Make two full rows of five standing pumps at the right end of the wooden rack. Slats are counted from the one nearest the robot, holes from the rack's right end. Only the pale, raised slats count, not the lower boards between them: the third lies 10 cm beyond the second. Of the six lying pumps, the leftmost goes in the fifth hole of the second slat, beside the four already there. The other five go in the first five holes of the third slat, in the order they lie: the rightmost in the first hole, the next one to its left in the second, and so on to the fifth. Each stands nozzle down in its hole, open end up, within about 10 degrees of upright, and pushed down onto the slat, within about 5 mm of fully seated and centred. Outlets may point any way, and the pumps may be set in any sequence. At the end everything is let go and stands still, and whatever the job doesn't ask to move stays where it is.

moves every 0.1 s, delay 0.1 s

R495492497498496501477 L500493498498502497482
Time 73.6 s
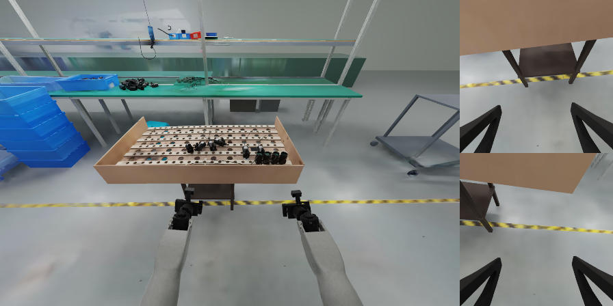C540 R585687363509561579599487499089e574657212 L446684367495558581599513497089e448657214 E500540

R491481496496492502477 L503486495496504495482
R486470494495487503488 L501473494495505493492
R487464493495486503500 L501466493495506492500
R487461493494485503500 L503460493493507491500
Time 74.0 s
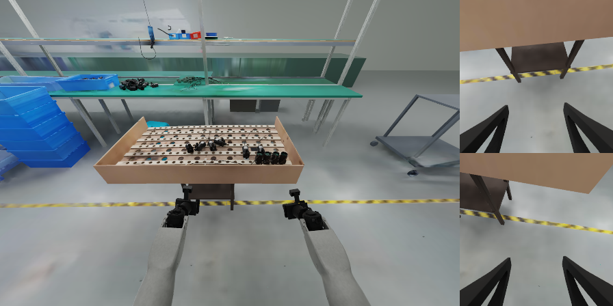C540 R578681359493568573599493516065e583656212 L448677364507565576599502489071e442656216 E500540

R485461493494484504500 L505459492491508492500
R484460493494484504500 L504457492490509495500
R486460492493483503500e634437537 L506456487485511496500e330422540
R483457487490480503500e640421547 L508450480479513496500e321399554
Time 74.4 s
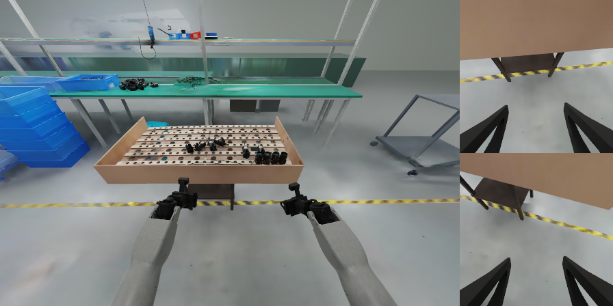C540 R571671357477570567595501532065e600651217 L450666364517567572598493484071e426652221 E500540

R478450481487476504500e643405557 L508443474474515497500e317376567
R475443477485472505500e641390565 L509435471469516499500e318354581
R474438473482469505500e636379571 L507432464464517502500e323332591
R475434468480467506500e628370575 L505428457459516504500e331311599
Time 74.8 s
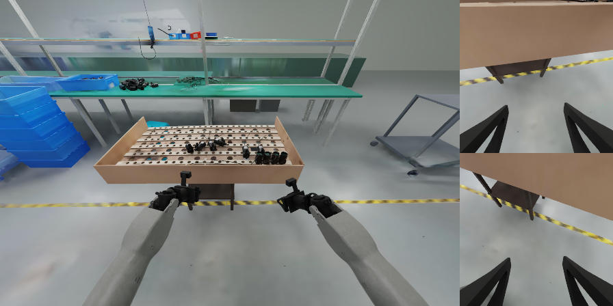C540 R564664357466571562590506543065e617643223 L455657366525568569597489476071e410645228 E500540

R484443469481472504500e613377566 L495439455460513506500e347317588
R495452472483478502500e598385556 L482450453462510508500e362325575
R496449470482477503500e585389554 L475445448459508511500e375318574
R503457474485481502500e572400543 L465455449461505511500e389329561
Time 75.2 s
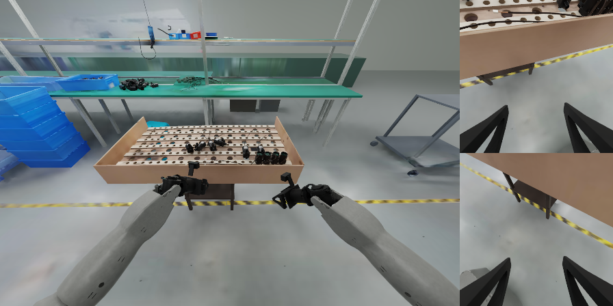C540 R555655354452574547579513559065e635627236 L466645366535573560592485465071e392630243 E500540

R509464479487486501500e559412534 L460464450464502511500e401340550
R512471484490491500500e548424526 L455470452467500511500e412350540
R505463484490488502500e538431527 L454458451466495513500e424356540
R505468489493490502500e529443522 L452462455469493512500e433366532
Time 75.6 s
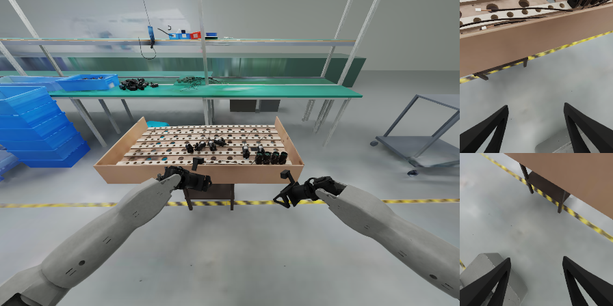C540 R554650350447577535573520566065e646612243 L470641364536578551590484461071e383617252 E500540

R504472494496493501500e522454517 L452466458472492511500e440377525
R497467493495490502500e515459521 L458454457471489513500e450381529
R488459492493485504500e507456525 L461445458473483515500e455357533
R490465496495489503500e505463521 L464449462476484513500e461366528
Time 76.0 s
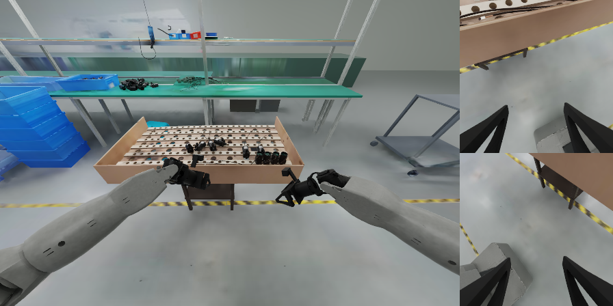C540 R553644346441578523564527572065e651599249 L469636360533584543591484462071e376602259 E500540

R487461497495487504500e500460523 L467444461481480514500e464357526
R492472499497491503500 L466453464482480513500e469366522
R498481504500497501500 L464462465480479514500e474371520
R492477499498493502500e497459513 L464462466485476514500e476363519
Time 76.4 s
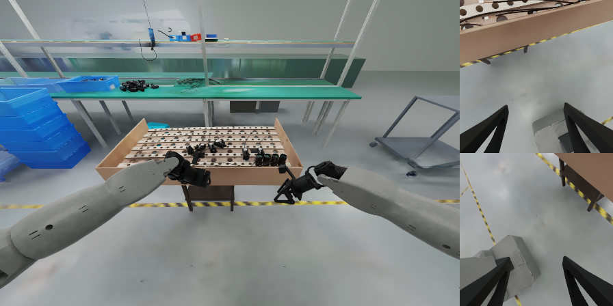C539 R553631340435576508551535578065e657585252 L473623353529587540593485466071e377583257 E500540

R491483493497493502500e497455512 L465468468483475514500e481371518
R485469493495488503500e494451520 L466468470490473514500e484362520
R491466503499492503500 L467478472490474513500e489375519
R495473509502497501500 L468488474487474514500e493388519
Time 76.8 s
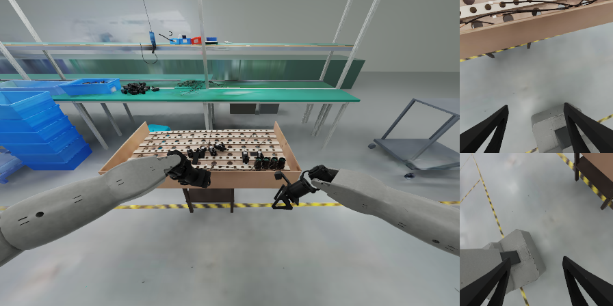C540 R550641337433574496542542580065e656587257 L473627352524590537595487472071e375578263 E500540

R491476498498494502500 L469489475492474512500e496388520
R493485492496494501500e493464509 L470496478493475512500e500398521
R494487497499497501500e494464507 L472501481491476512500e503410521
R491472501499494503500 L475499483496476511500e506409523
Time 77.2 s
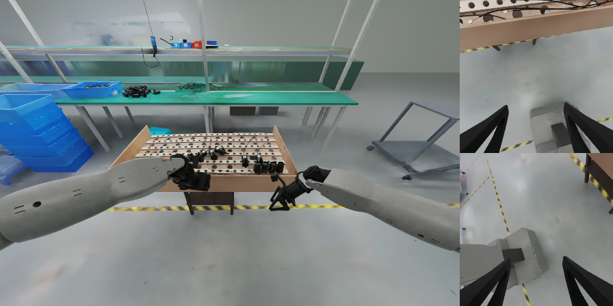C540 R543648336433573488534545582065e651588264 L468631348515592536598490483071e372570264 E500540

R493473501498494503500 L479501486497479510500e509422523
R495481503 L485502490497483509500e512434523
R498490501 L489503493495487508500e513447522
R495488494498496501500 L495496497497491505500e512459517
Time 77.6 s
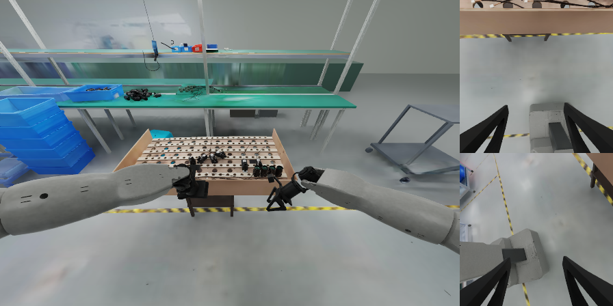C540 R544651337431571485530547583065e649587266 L465642344502594533600498500071e375560271 E500540

R495487495498496501500e491468506 L501489501498494502500e511469512
R495487499e491469506 L503490499499497503500e509474509
R493478500498496502500 L502492495499497502500e508475507
R495480501499497501500 L501495493498497502500e509477507
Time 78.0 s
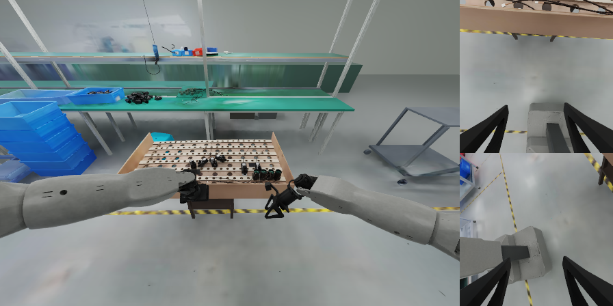C540 R542662338431570479526550583065e646592271 L465651349499594533600499507071e377564277 E500540

R496486500 L502496494498497504500e509478507
R498491500 L502498496499498504500e508484506
R500495498 L502498496499499503500e505489504
R500495498 L502498495
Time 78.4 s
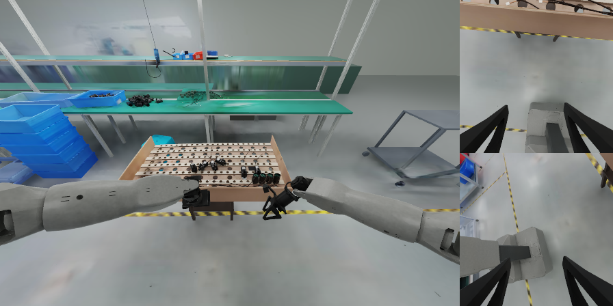C540 R541669336432569477522550583065e645595271 L465660345496595532599501511071e380569274 E500540

R499495500 L501500496
L500501497
L500501498
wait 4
L500499500500500500500 B504498501
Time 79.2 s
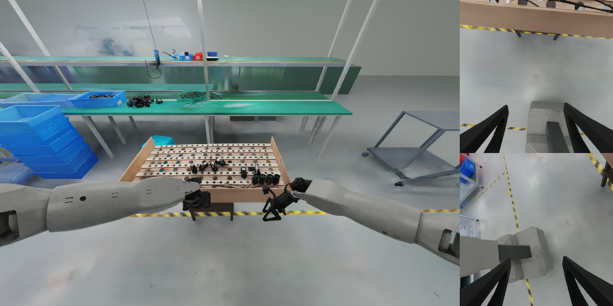C539 R542669336432569477522550583065e645595272 L465661344495595532599501511071e381568274 E500540

B509496501
B513494500
B517492500
B518491500
B518490500
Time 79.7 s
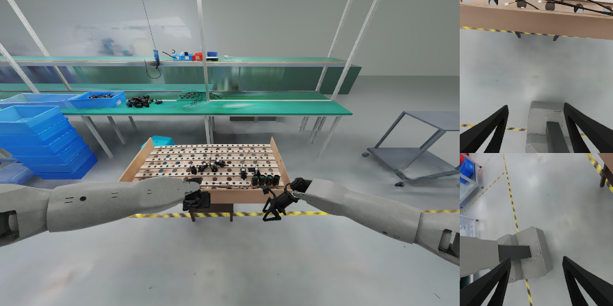C539 R542669336432569477522550583065e645595272 L466661345495595532599501511071e382568275 E500540

B518490500
B518490500
B518490500
B518490500
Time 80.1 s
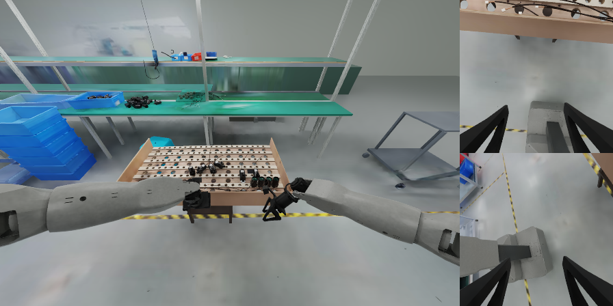C539 R541668338432569477523550583065e644593273 L465660347496595532600501510071e380567278 E500540

B518490500
B518490500
B518490500
B518491500
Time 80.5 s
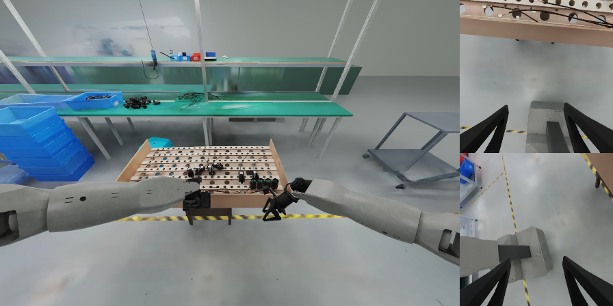C540 R539671334431569478524550583065e641597268 L463663344496595532600501509071e378571275 E500540

B518491500
B518491500
B518490500
B518490500
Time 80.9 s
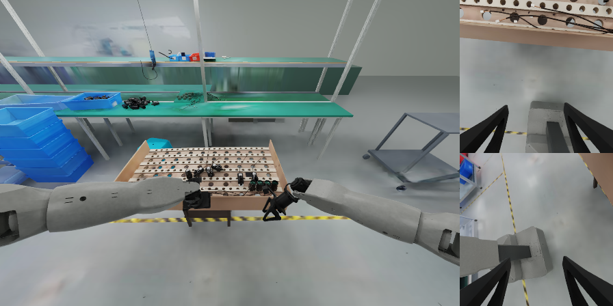C540 R540675337431569477523550583065e643600272 L464667346496595532600501509071e379574277 E500540

B518490500
B518490500
B518490500
B517490500
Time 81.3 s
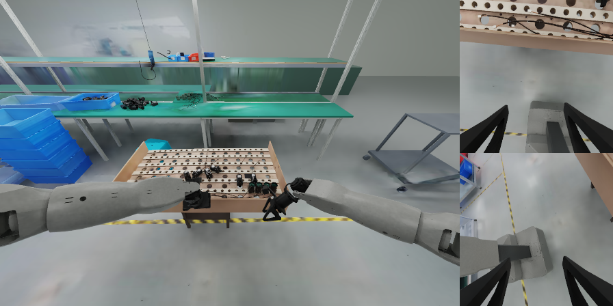C539 R543671341432569477523550583065e646596275 L467662349496595532600501510071e382570280 E500540

B517491500
B517491500
B518491500
B518490500
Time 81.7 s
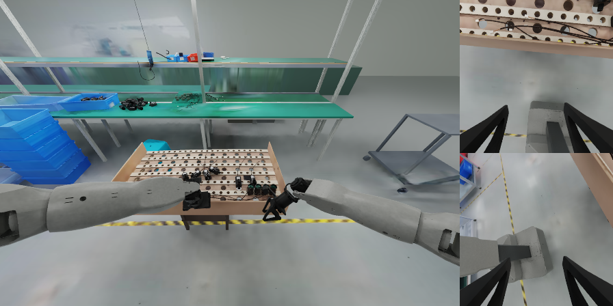C540 R541670337431569478524550583065e643595271 L465661347496595532600501509071e380569279 E500540

B518490500
B518490500
B518490500
B518490500
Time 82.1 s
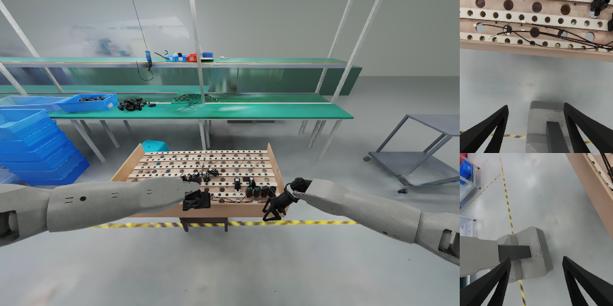C540 R542669338432569477523550583065e645594273 L466660346495595532599501510071e382568277 E500540

B518490500
B518490500
B518491500
B518491500
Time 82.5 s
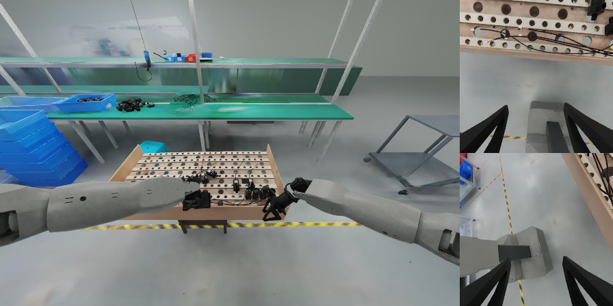C539 R541669338432569477523550583065e644594273 L465661346495595532599501510071e380568277 E500540

B518491500
B518490500
B518490500
B518490500
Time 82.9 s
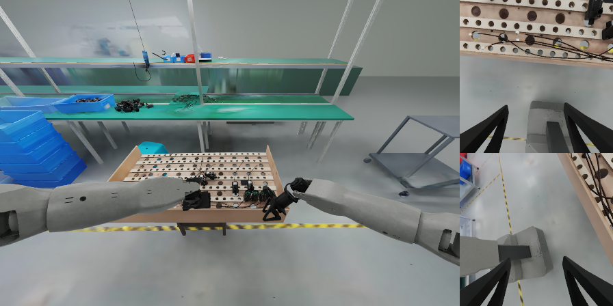C540 R543672339432569477523550583065e646597274 L467664347495595532599501510071e383571277 E500540

B518490500
B518490500
B518490500
B518490500
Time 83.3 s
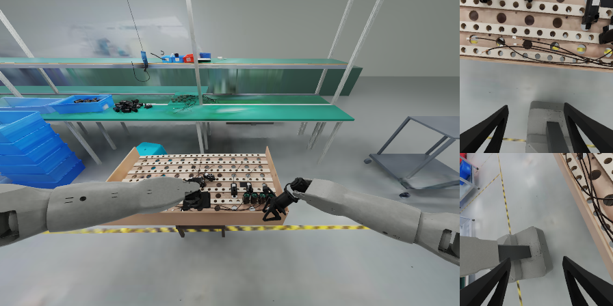C540 R544668335431569478524550583065e647593269 L468660345496595532600501509071e383567276 E500540

B518491500
B518491500
B518491500
B518490500
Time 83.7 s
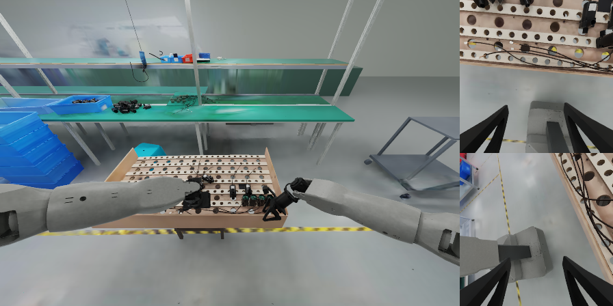C539 R543669338431569477523550583065e645594272 L466661347496595532600501509071e382568278 E500540

B518490500
B518490500
B518490500
B517490500
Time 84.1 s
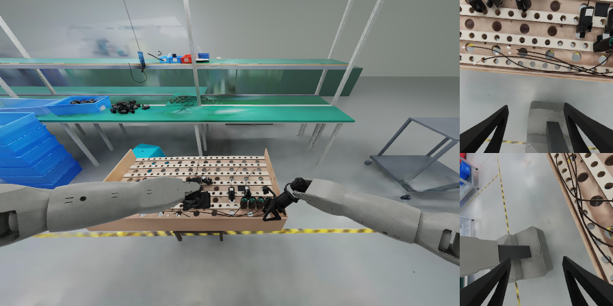C539 R543664341431569478524550583065e645589275 L467655351496595532600501508071e381563283 E500540

B517490500
B517490500
B518491500
B518491500
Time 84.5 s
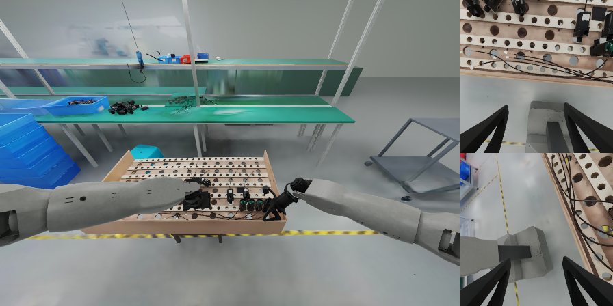C540 R543672338432569477523550583065e646597273 L467663347495595532600501510071e382571278 E500540

B518491500
B518490500
B518490500
B518490500
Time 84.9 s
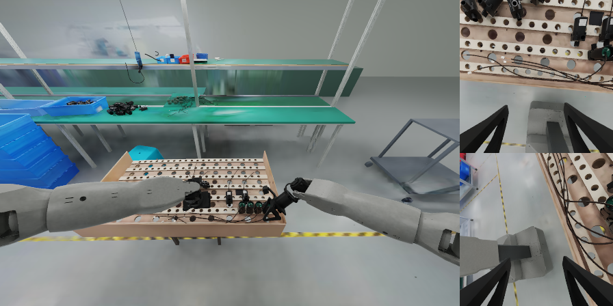C539 R542669337432569477523550583065e645594272 L466661346495595532599501510071e381568276 E500540

B518490500
B518490500
B518490500
B518491500
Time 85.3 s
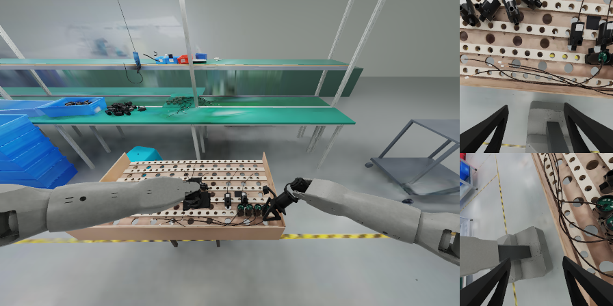C540 R541670336431569477523550583065e643595270 L465661345496595532600501509071e380569276 E500540

B518491500
B518491500
B518490500
B518490500
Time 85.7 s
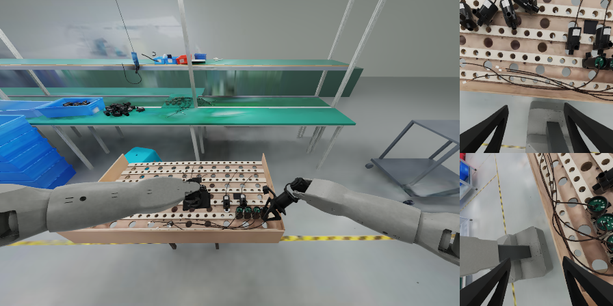C540 R541670337431569478524550583065e644596271 L465662347496595532600501509071e380569278 E500540

B518490500
B518490500
B518490500
B518490500
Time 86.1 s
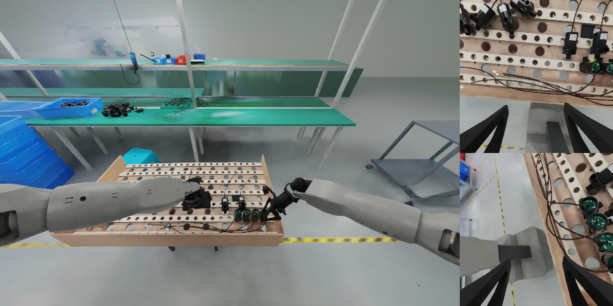C540 R541667338432569477523550583065e644592273 L465659347495595532599501510071e380566277 E500540

B518490500
B518491500
B517491500
B517491500
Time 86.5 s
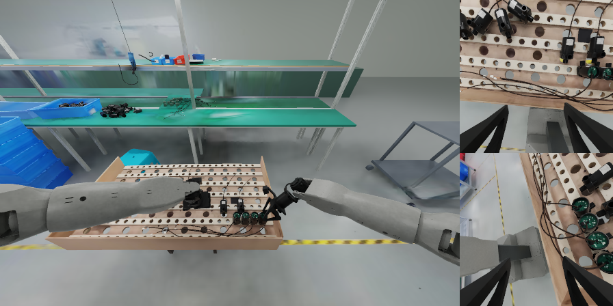C540 R539669334431569478524550583065e641595268 L463661344496595532600501509071e378569275 E500540

B517490500
B518490500
B518490500
B518490500
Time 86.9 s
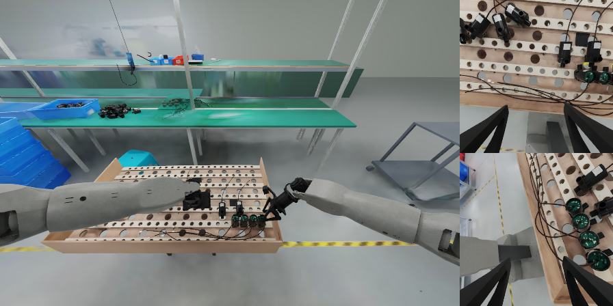C540 R538669337431569478523550583065e641594271 L462660346496595532600501509071e377568277 E500540

B518490500
B518490500
B518491500
B518491500
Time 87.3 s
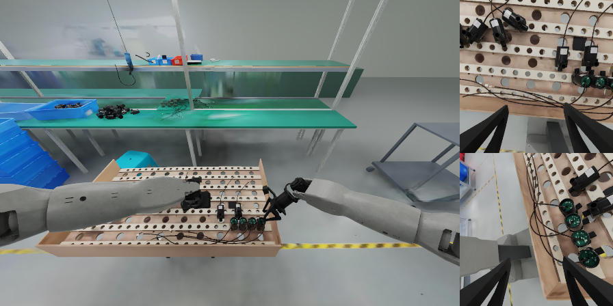C540 R543669338432569477522550584065e647594274 L467660346495595532599501511071e383568276 E500540

B518491500
B518490500
B518490500
B518490500
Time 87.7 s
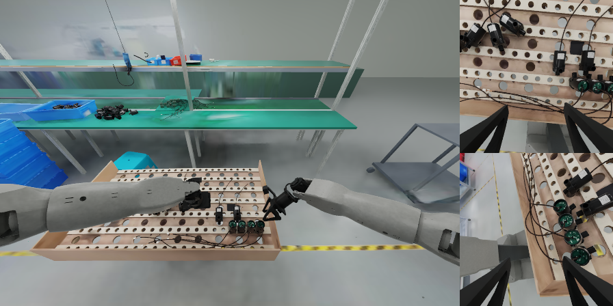C540 R541668334431569478524550583065e644594268 L465660344496595532600501509071e380567275 E500540

B518490500
B518490500
B518490500
B518490500
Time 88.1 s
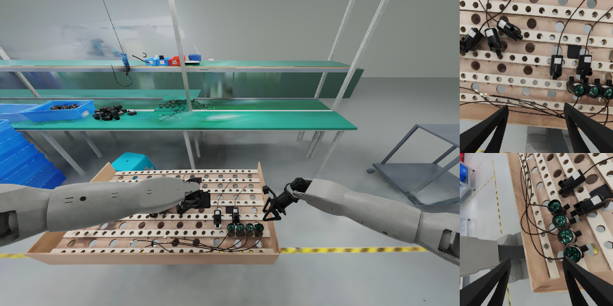C539 R542667340431569478524550583065e644592275 L466658349496595532600501509071e381566281 E500540

B518491500
B518491500
B518491500
B513493500
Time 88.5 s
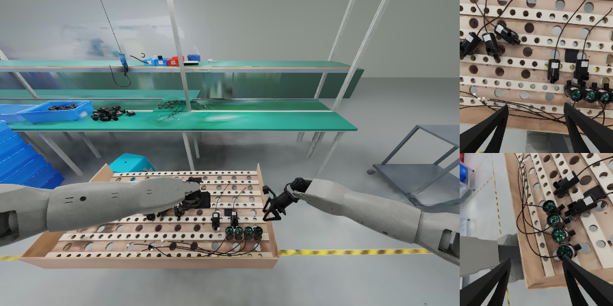C539 R543668338431569478524550583065e645593271 L466660347496595532600501509071e381567278 E500540

B509494500
B504496500
hold
hold
